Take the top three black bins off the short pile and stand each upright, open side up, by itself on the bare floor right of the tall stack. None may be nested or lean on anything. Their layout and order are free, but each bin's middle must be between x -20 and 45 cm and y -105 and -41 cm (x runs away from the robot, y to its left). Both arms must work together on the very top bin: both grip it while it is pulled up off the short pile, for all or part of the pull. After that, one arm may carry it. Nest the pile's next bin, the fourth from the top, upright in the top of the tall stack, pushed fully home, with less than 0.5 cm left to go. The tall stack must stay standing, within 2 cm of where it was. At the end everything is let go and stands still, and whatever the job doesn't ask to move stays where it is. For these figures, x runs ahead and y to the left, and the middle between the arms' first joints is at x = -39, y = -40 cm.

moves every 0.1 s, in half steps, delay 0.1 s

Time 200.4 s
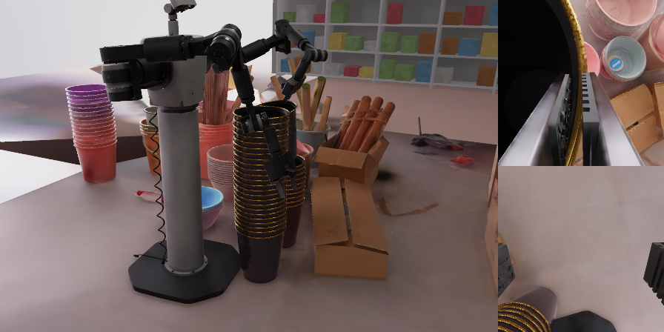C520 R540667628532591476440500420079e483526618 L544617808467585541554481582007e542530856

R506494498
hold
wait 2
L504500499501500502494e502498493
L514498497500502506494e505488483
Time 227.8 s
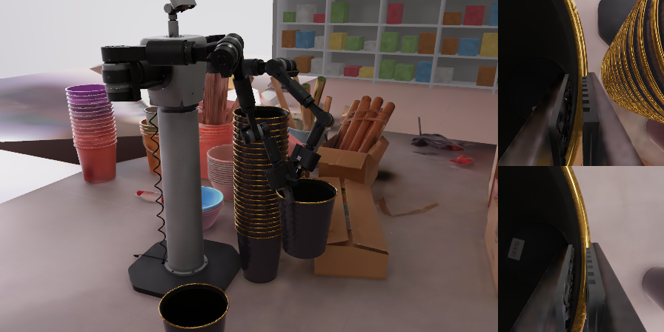C520 R541677627534591477444500417007e485533619 L546675679458589480456500590007e530566751

R500500500500500500494
R500500500500500500494
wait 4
L500500500500500500540
L500500500500500500540
L498500501500500500528
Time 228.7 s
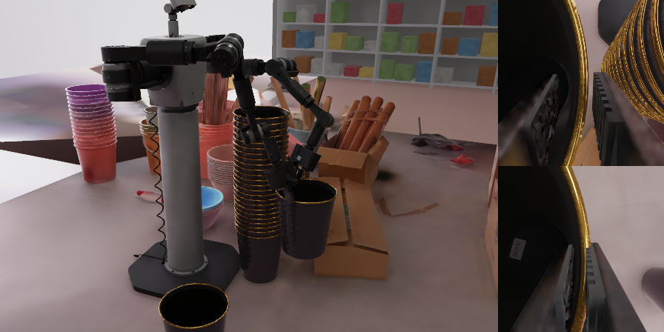C520 R541677627534591477444500417007e485533619 L546675679458589480456500590040e530566751

L500500500500500500507
hold
hold
hold
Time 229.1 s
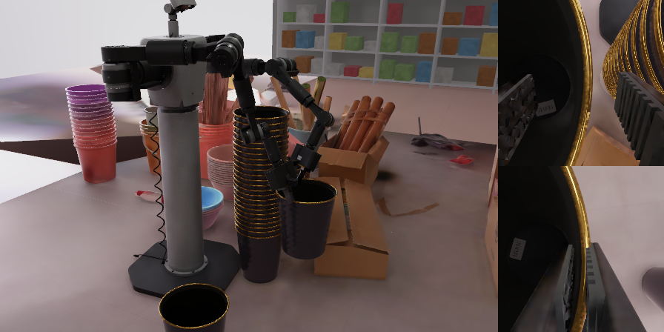C520 R541677627534591477444500417007e485533619 L547675679459589480456500590047e530565751

L500488500
L500476500
L500470500
L502468499
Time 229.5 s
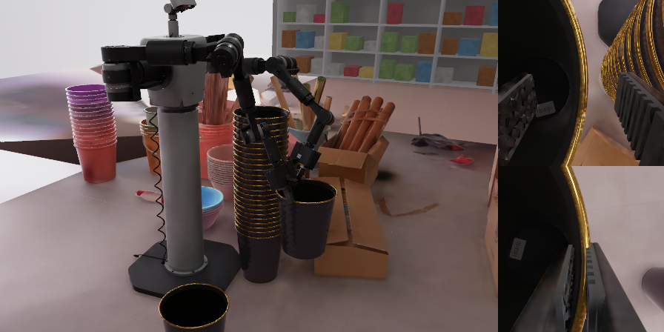C520 R541677627534591477444500417007e485533619 L546671679458589480456500590047e530562752

L502470499e510482511
L502470499e512484515
L501468497
L502482499
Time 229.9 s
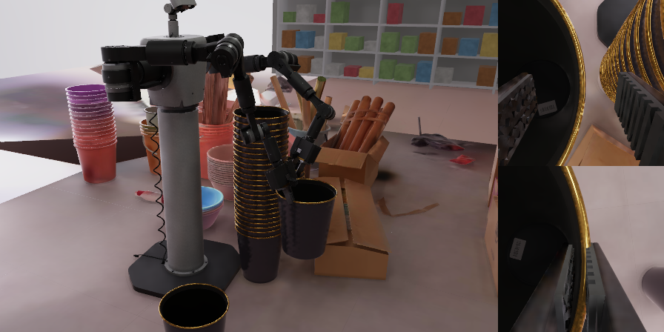C520 R541677627534591477444500417007e485533619 L546665679458589480457500590047e532557754

L502496499
hold
hold
R501508491500506500494e502508499
R500532464503522501494e506532492
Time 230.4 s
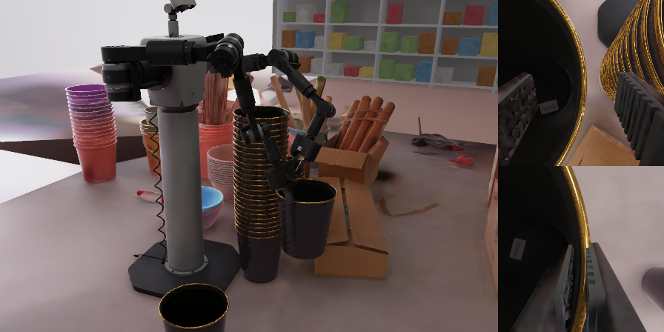C520 R541677627534591476443500418007e485535619 L546664679459589480457500590047e532556754

R495566432503540503494e510562480
R483598404503554503494e511592471
R461624384505566502494e506614464
R437640372503576503494e499630462
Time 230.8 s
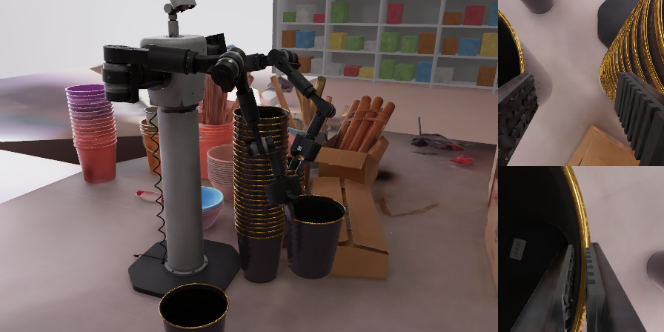C520 R539691611524592469419502441007e486548615 L546664679459589480457500590047e532556754

R414646372499578504494e489638464
R395650380499578503494e480642467
R383642393497572503494e471634472
R380626409497564503494e464624477
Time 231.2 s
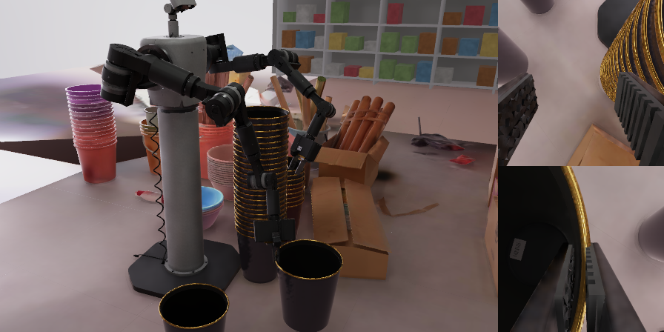C520 R522720585503592462400501497007e484574608 L546664679459589480457500590047e532556754

R389604427497554503494e464604481
R410576450497538503494e468578488
R444546473496522501494e478548493
R479518488498508501494e490520497
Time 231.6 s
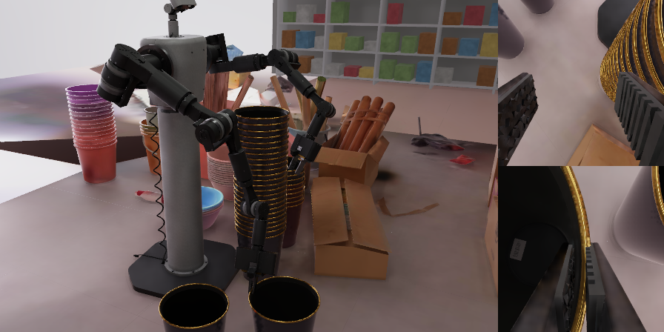C520 R501739571487591461405500532007e478593604 L546664679459589480457500590047e532556754

R495506498
hold
hold
hold
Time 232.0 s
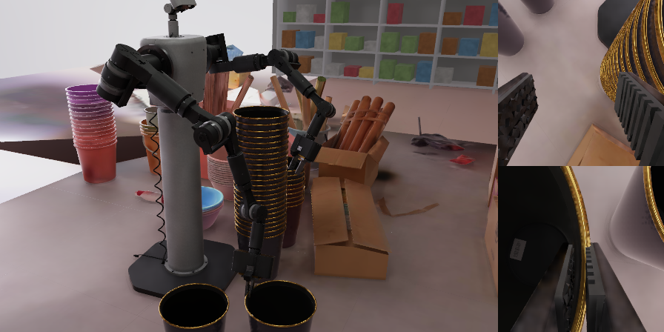C520 R500741570486591461406500534007e476597604 L546664679459589480457500590047e532556754

R500512500
R500524500
R498530501
R498530501
R496530501
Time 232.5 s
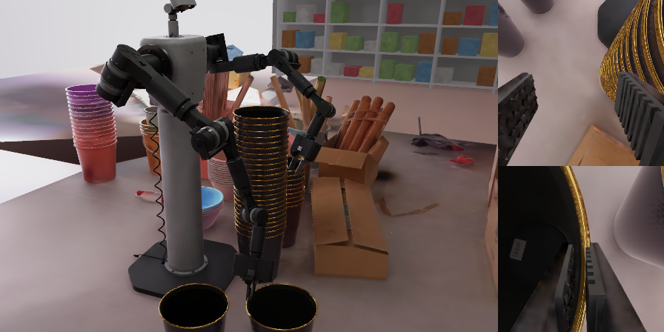C520 R501745570487591461406500533007e475601605 L546664679459589480457500590047e532556754

R496528501
R496516501500500500540
R496506501500500500540
R498500501500500500528
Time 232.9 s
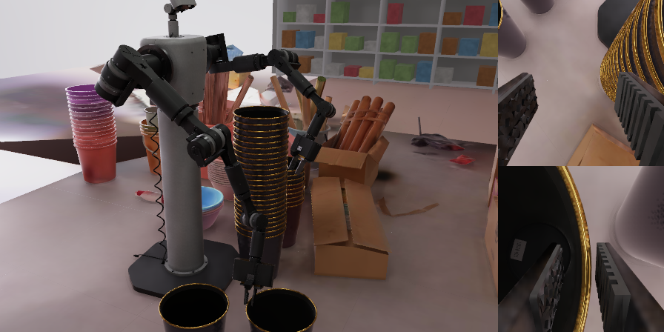C520 R500749570486591461406501534040e472606606 L546664679459589480457500590047e532556754

R501500502500500500508
hold
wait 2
R500488500
R500476500
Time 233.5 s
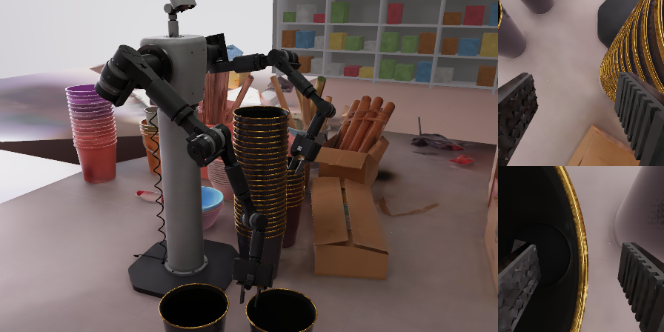C520 R499749570486591461406500534048e472606606 L546664679459589480457500590047e532556754

R503470497
R506468498
R504468499
R504468499
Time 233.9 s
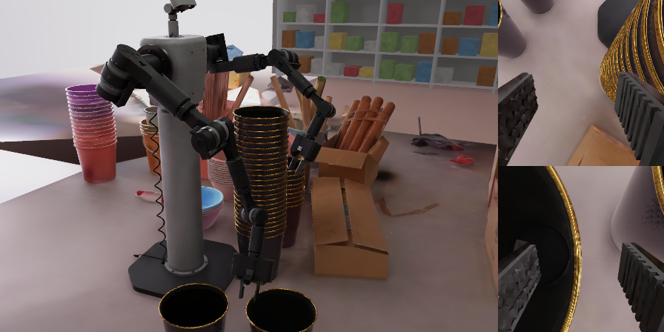C520 R499744570486591461406500535048e475599605 L546664679459589480457500590047e532556754

R503468497
R503470497
R504482499
R504494499
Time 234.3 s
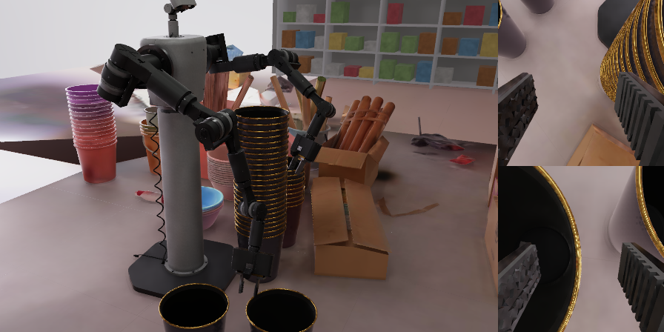C520 R499738570486591461406500535048e478592604 L546664679459589480457500590047e532556754

hold
hold
R513488506500496500500e504490501
R541462526503480501500e514462503
R578426553506462500500e527424510
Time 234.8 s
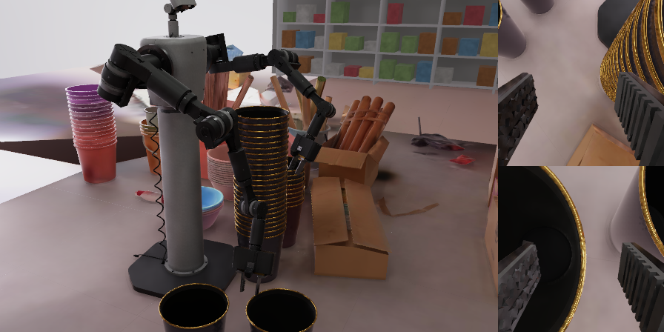C520 R503735572488591461404499528048e480586604 L546664679459589480457500590047e532556754

R611388577508448499500e534388518
R625356600508434497500e532362525
R626334621505424496500e525344529
R611320632501418496500e513338536
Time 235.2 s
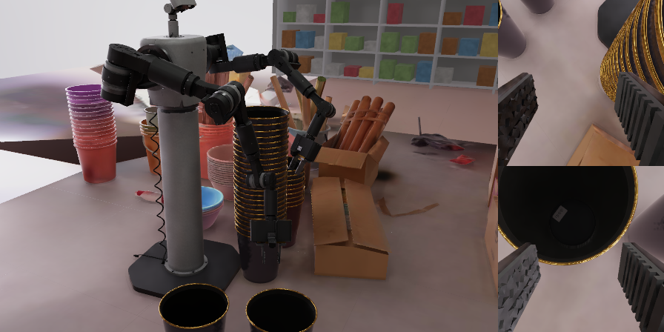C520 R523712588503593463401499487048e485566608 L546664679459589480457500590047e532556754

R590320640500418494500e500338540
R566330636496422495500e487350541
R540354617494432494500e481374536
R519392595495450493500e479406531
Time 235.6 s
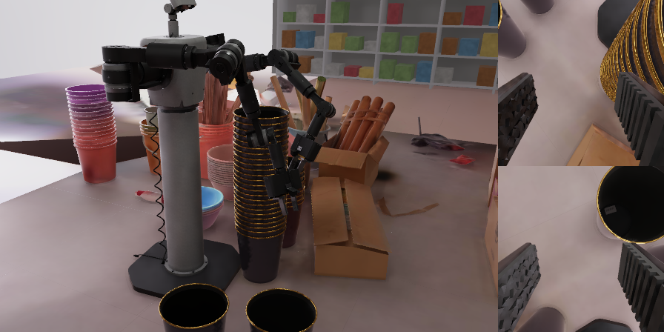C520 R540674620528592472430500429048e484535616 L546664679459589480457500590047e532556754

R509432556497470497500e486442520
R503472520497488499500e494476508
R503492503
hold
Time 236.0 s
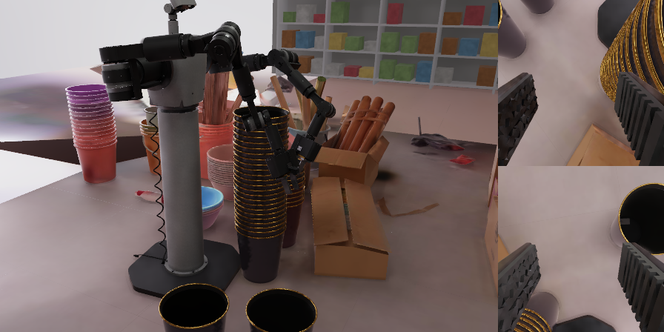C520 R541665627533591475440500420048e482525619 L546664679459589480457500590047e532556754

hold
hold
L508502510502502499500e503502503
L526512542503506497500e512500517
L549528584506512492500e528494537
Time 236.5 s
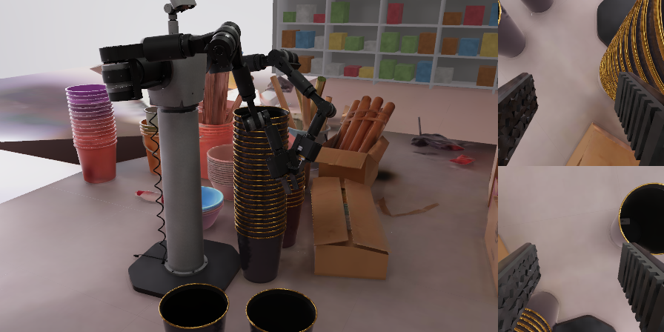C520 R541665628534591475440500420048e482525619 L548665682459589482459500591047e534556757

L567536627507518491500e542492557
L575540662509522490500e549490576
L577544698512528492500e555488593
L570542719511534494500e556490608
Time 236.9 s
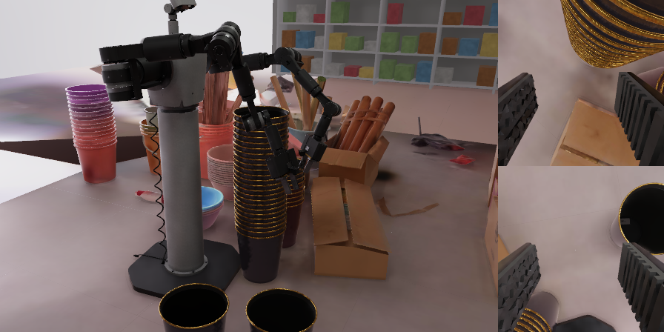C520 R541665628534591475440500420048e482525619 L563675716464593496477495597047e542554771

L555542731510538499500e551490618
L536538742508542504500e546490628
L515532739505544507500e538490635
L495528729503544509500e528492639
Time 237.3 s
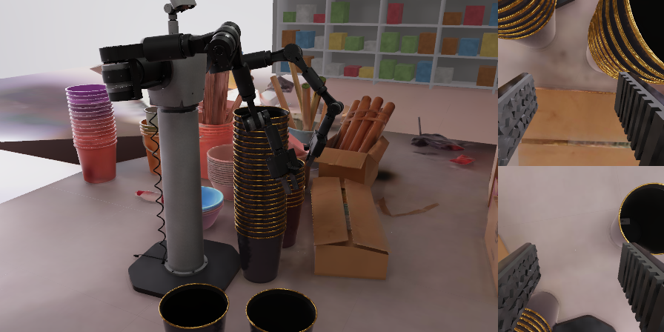C520 R541665628534591475440500420048e482525619 L571682759466593512508490599047e551553791

L481524707500544513500e517496632
L469520687497542514500e509500626
L462518660495540515500e501500616
L460516631494534513500e496504601
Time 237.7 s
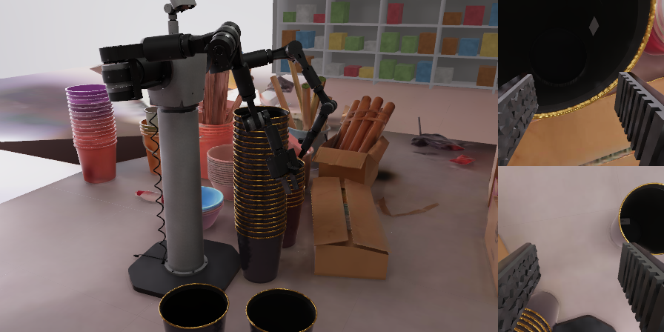C520 R541665628534591475440500420048e482525619 L566688807464590526547493588047e554552819

L464514602493528511500e492504584
L471508574494520508500e493502562
L483504540496512506500e494500536
L492500513e498500513
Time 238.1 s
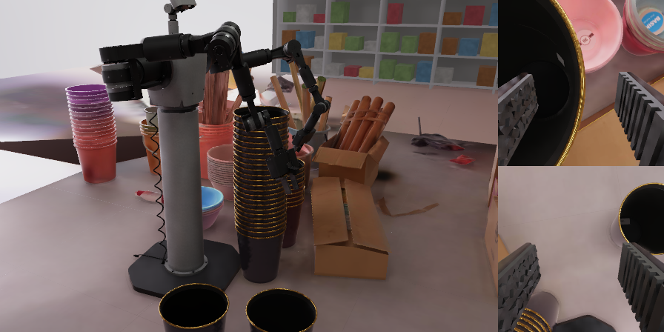C520 R541665628534591475440500420048e482525619 L560690822463589528561500579047e553553833

hold
hold
hold
hold
L501512502500500500484
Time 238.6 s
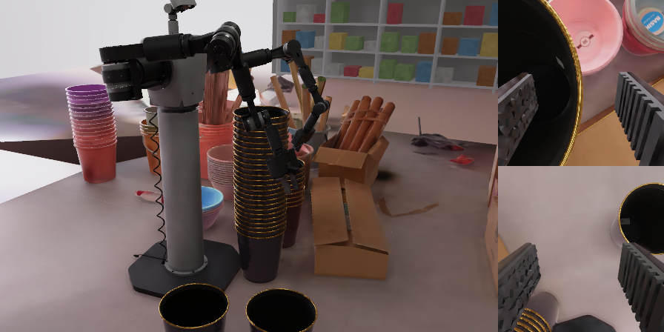C520 R541665628534591475440500420048e482525619 L559690823463589528561500579047e553553834

L501524502500500500484
L499528503500500500494
L496526501
L496522501
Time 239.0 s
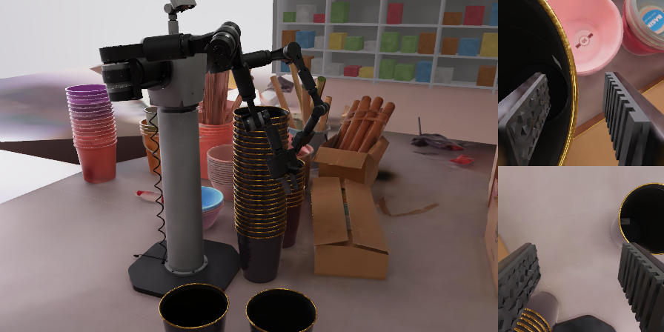C520 R541665628534591475440500420048e482525619 L560694824463589528561500579032e553556834

L498520501
L498518501
L498518501
L499516503
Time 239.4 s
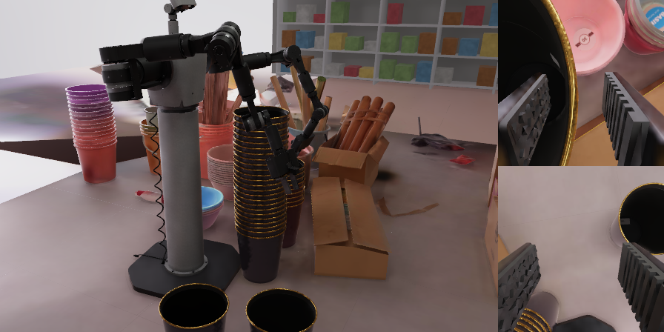C520 R541665628534591475440500420048e482525619 L559699824463589528561500579031e553560833

L499514503
L498508501500500500468
L500502500500500500468
L499500498500500500485
